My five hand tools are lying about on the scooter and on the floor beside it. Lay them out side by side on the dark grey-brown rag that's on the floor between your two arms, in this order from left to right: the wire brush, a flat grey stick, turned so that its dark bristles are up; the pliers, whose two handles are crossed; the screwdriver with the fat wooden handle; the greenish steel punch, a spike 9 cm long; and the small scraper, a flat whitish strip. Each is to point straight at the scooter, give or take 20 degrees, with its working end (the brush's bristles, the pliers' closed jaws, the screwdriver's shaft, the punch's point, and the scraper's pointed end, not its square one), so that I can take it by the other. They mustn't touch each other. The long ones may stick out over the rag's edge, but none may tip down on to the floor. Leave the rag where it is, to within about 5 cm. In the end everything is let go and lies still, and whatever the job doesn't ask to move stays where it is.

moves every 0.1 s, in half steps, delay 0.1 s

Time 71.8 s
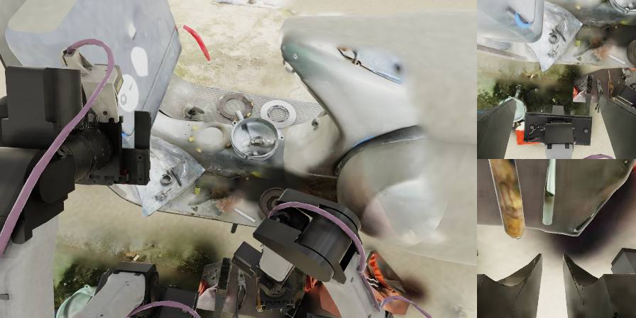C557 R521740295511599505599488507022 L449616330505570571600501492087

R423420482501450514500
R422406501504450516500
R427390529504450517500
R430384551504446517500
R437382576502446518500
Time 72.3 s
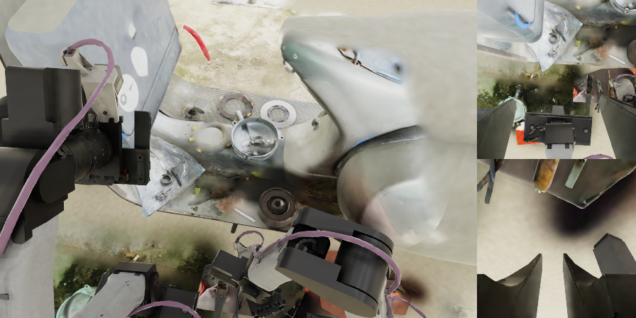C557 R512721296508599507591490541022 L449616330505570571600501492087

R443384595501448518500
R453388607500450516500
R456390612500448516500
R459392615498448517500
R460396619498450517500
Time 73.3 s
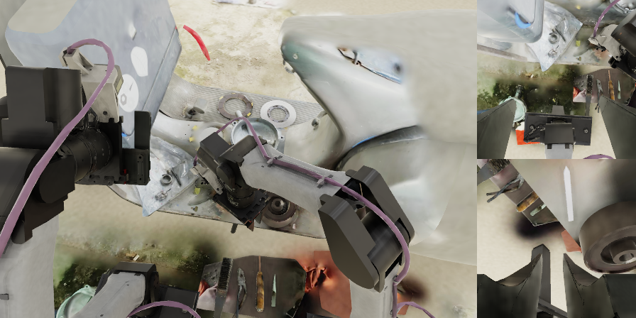C557 R504689336499600505564496577022 L449616330505570571600501492087

R481480530496480509500
R482480525498486509500
R482482517498490509500
R481490515498492509500
R483498515498494509500
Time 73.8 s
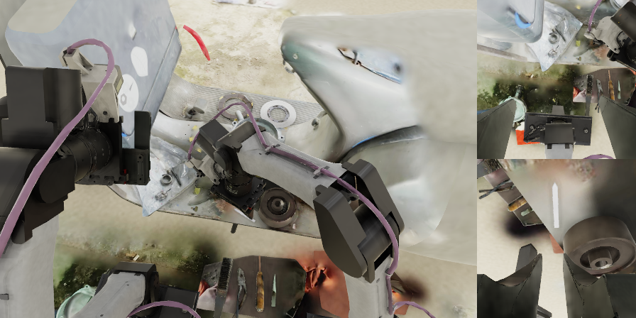C557 R503687340498600504557497582022 L449616330505570571600501492087

R485502514498496507500
R483502515498496507500
R481498513498496509500
R482492511500496508500
R482488511500498510500
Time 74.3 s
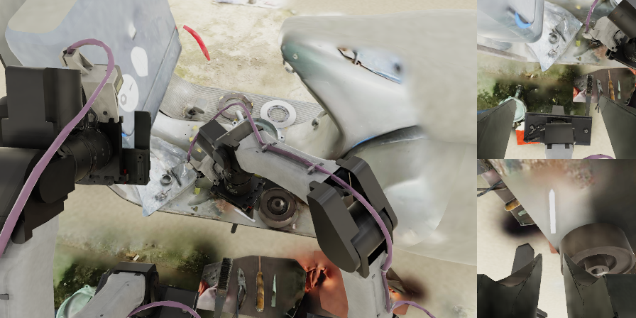C557 R503689341500600502555498583022 L449616330505570571600501492087

R482488509500498510500
R482488509500500510500
R482488509500500510500
R485490506500500508500
R490496502
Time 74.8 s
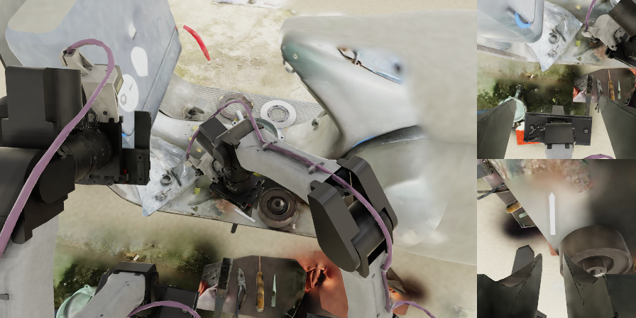C557 R502688342497600503555500583022 L449616330505570571600501492087

R494498501
hold
hold
hold
hold
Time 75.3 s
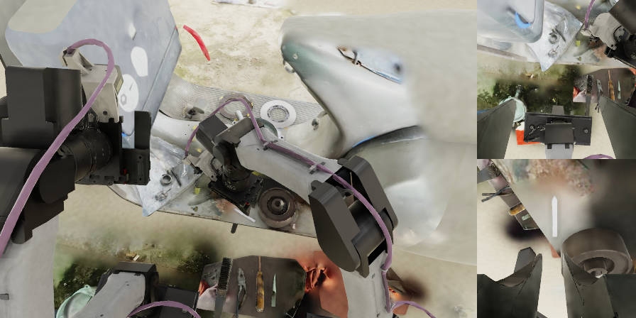C557 R501688342495600502555501584022 L449616330505570571600501492087

R497520505
R496536507
R499536502
R505536495
R508536490495498495500
R511540487495498495500
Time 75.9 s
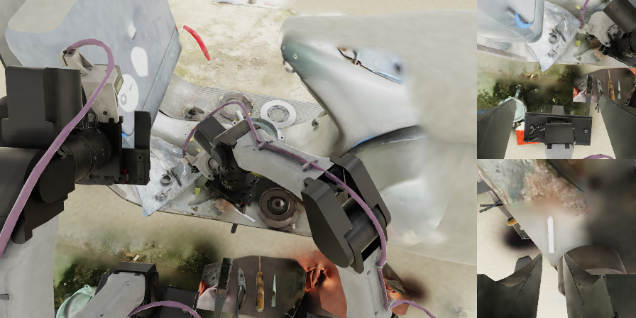C557 R498692346493600505555500584022 L449616330505570571600501492087

R515540484494498493500
R514536482494500493500
R512532483494500493500
R512532483494500493500
R514532482495500495500
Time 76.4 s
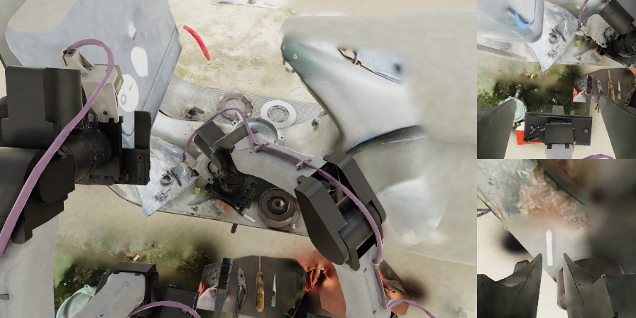C557 R498697346493600505554500584022 L449616330505570571600501492087

R514528482495500495500
R514522482494500493500
R514518482494500493500
R513516484495500495500
R513514484495500495500
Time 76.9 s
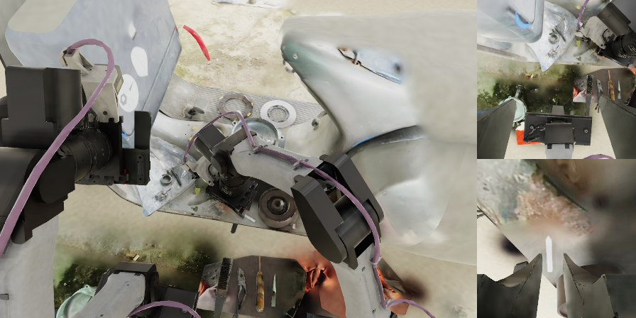C557 R498699346493600504554500584022 L449616330505570571600501492087

R513512484495500495500
R511510487
R509510487
R507508488
R509508487
R507508488
R509508487
R509510487
R509510487
R507508488
R509508487
R510508489
R509506487497500497491
R507502488497500497491
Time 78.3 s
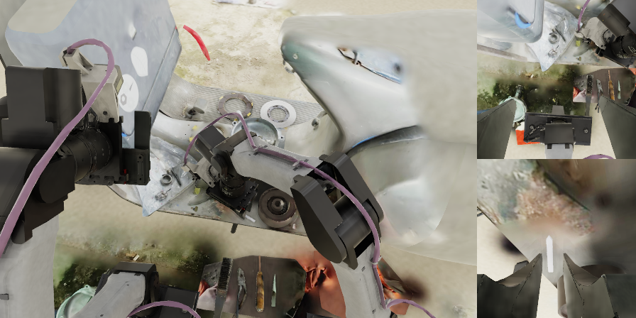C557 R499699345494600504554500584019 L449616330505570571600501492087

R508502490497500497488
R504498491498500499492
R504498491
R502498491
R502498491
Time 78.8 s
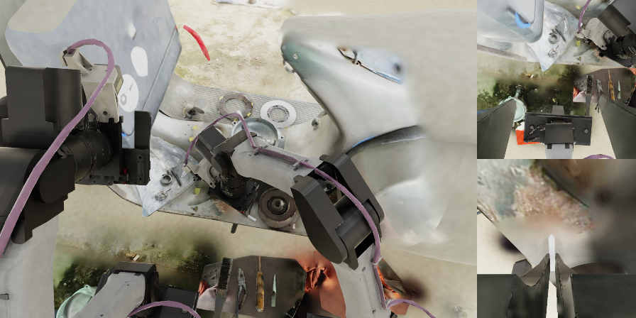C557 R500699345495600503554500584005 L449616330505570571600501492087

R502498491
R500484490496500499507
R498470490
R490440494
R477414508506500507500
R468420520511502512500
R465438525516500513500
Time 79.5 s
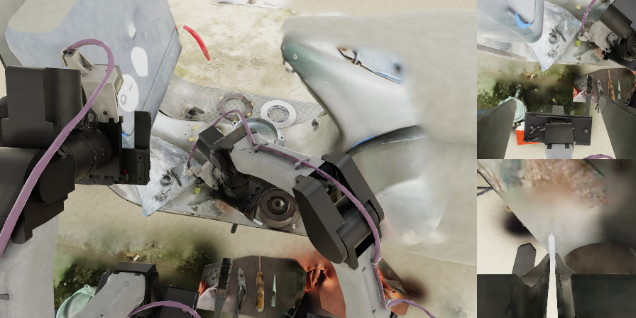C557 R502694342500600497554502584005 L449616330505570571600501492087

R471452517513500511500
R475454517513500511500
R475454517513502511500
R475454517513502511500
R479458514511500510500
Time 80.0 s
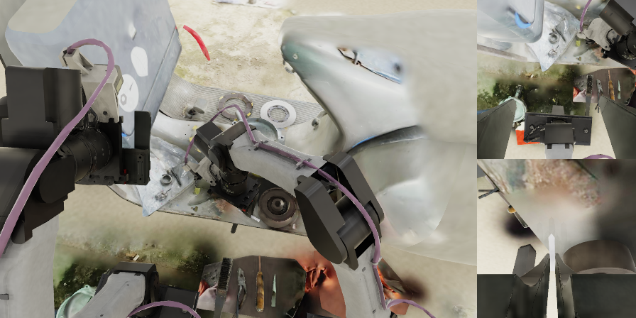C557 R500692343498600499555502584005 L449616330505570571600501492087

R486470510508500506500
R495486505
hold
hold
hold
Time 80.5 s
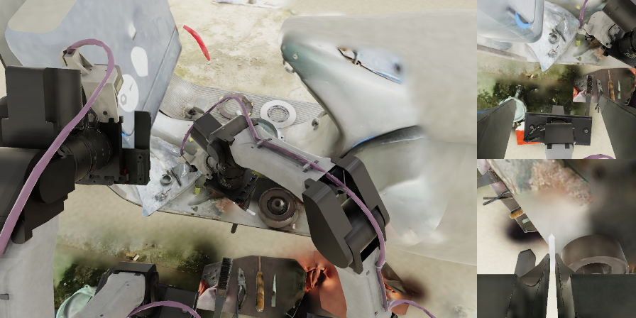C557 R499688344495600502555501584005 L449616330505570571600501492087

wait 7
R501498489500502500500
R505494480500506500500
R511508454502512500500
R519522429502516501500
R518522440502514500500
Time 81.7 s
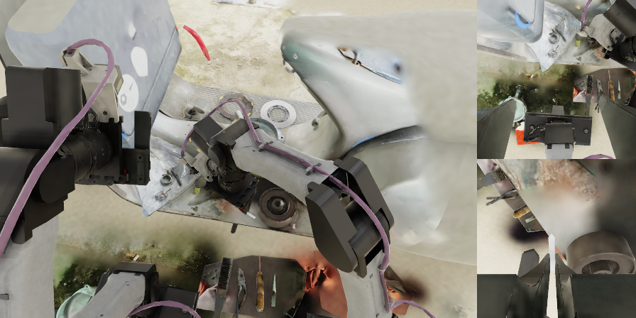C557 R499689339494600504557500582005 L449616330505570571600501492087

R522530441501516498500
R522540439504520499500
R528550423501522498500
R524536440501518496500
R525538444501520496500
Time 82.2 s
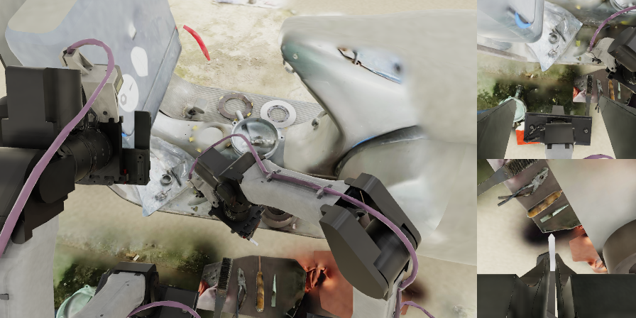C557 R501695326494600505565501576005 L449616330505570571600501492087

R525544442503522497500
R531554428503524497500
R527542444503520495500
R530542445503522495500
R528548446505524497500
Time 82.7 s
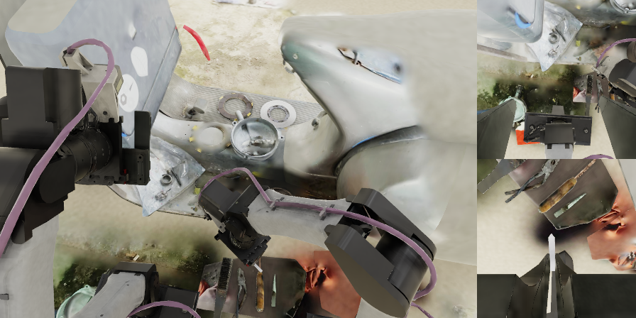C557 R503703315493599507572500569005 L449616330505570571600501492087

R534558432503526495500
R532546447502524493500
R535548452502526493500
R534554454505528497500
R541564442503530495500
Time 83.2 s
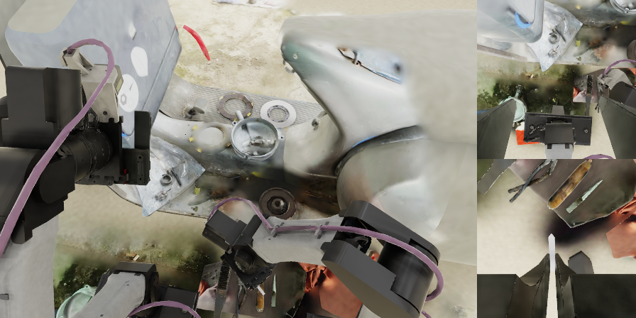C557 R507714303494599510581499558005 L449616330505570571600501492087

R540550453502526493500
R542556461502528493500
R545568466502532493500
R560584458500536490500
R561568462496528484500
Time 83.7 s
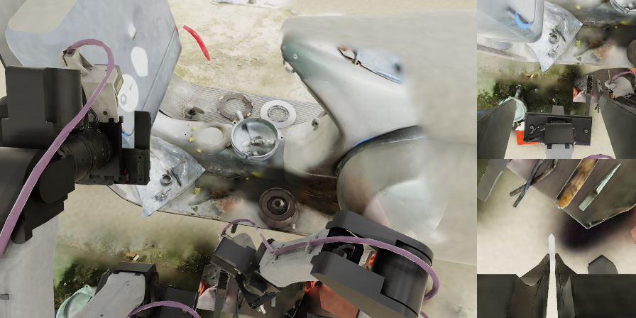C557 R509723297493599513589501545005 L449616330505570571600501492087

R565566473495532487500
R561572487498536492500
R569574487497536488500
R583572496495542487500
R581568511498546490500
